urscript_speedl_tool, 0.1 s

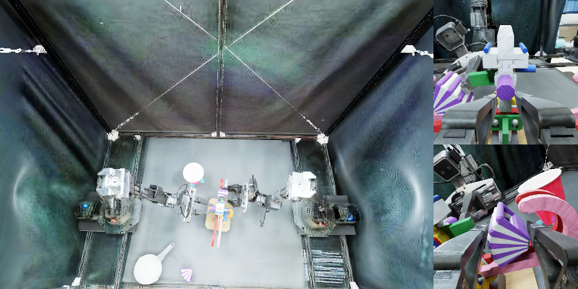R 47 1124 293, -98 -10 19, 12 47 88, 43. L -9 1107 219, 99 2 -16, -16 0 -99, 19. Camera 1240, 1 90 44, 100 -1 0

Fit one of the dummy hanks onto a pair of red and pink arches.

speedl(in_tool([0.001, -0.002, 0.025, 0.00, 0.00, 0.00]), a=5) # right
rq_move(255) # right
speedl(in_tool([0.000, 0.000, 0.000, 0.00, 0.00, 0.00]), a=5) # left
rq_move(220) # left
